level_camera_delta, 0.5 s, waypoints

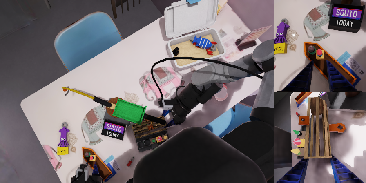R 125 985 91, -58 64 -51, -27 44 86, 52. L -202 964 -95, 0 70 71, 100 3 -3, 33. Camera 1014, 0 97 24, 100 0 0

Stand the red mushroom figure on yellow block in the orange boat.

R500500500500500500488 L593478506494547497501
